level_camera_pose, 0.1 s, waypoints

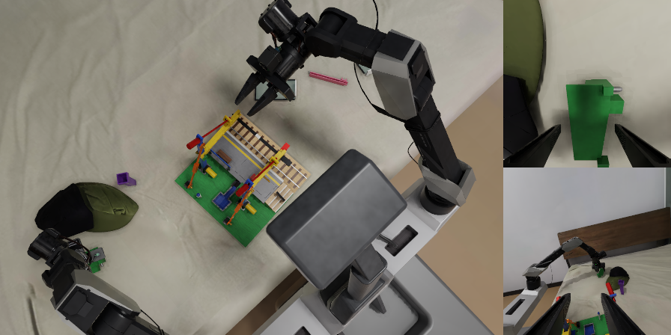R -12 692 279, -68 27 -68, -65 21 73, 35. L -477 1020 -54, -34 94 -4, 38 10 -92, 65. Camera 1060, 0 98 21, 100 0 0
R497673320432527432435521573035 L381755237466594496538510408065

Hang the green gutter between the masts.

R497673320432527432435521573034 L379758236466594497539511408065
